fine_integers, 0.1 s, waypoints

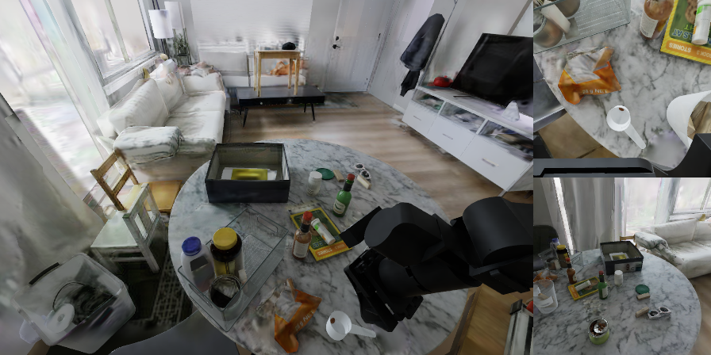R 340 172 169, 38 3 -93, -6 -100 -5, 49. Camera 358 433 589, 58 -53 -62, -65 -76 3
33980,17217,16887,-30428,1067,-5943,4901

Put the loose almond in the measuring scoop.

done
